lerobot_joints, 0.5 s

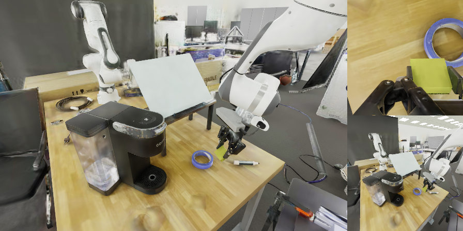R joints -24 16 3 -144 58 155 43, 434 -135 94, 23 31 -92, 85 -52 4, 52. Camera 216 411 584, 59 -64 -49, -74 -67 -1
{"j1.pos": -24.4, "j2.pos": 16.2, "j3.pos": 3.1, "j4.pos": -144.3, "j5.pos": 58.0, "j6.pos": 155.1, "j7.pos": 43.4, "grip.pos": 59}

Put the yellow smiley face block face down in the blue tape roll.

{"j1.pos": -36.1, "j2.pos": 27.4, "j3.pos": 5.4, "j4.pos": -133.8, "j5.pos": 72.3, "j6.pos": 139.1, "j7.pos": 27.3, "grip.pos": 14}
